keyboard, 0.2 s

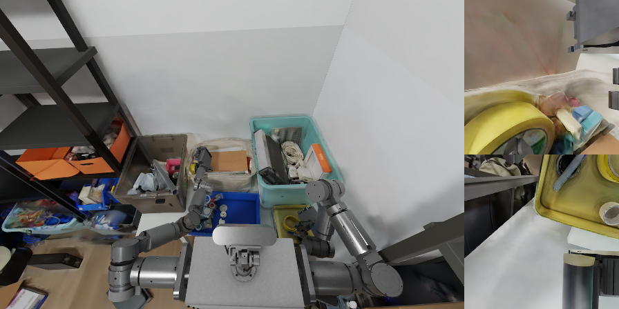R 400 1071 377, 36 87 -35, -41 -19 -89, 120, tips -60 -30 151, -101 -167 146, -77 -188 143, -6 -90 63. L -284 1033 850, -78 60 15, -5 -30 95, 110, tips -61 55 144, -86 178 129, -66 206 125, -11 105 33. Camera 1214, -2 75 66, 100 3 0

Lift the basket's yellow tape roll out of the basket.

R> z4 L> a1 f1 z2
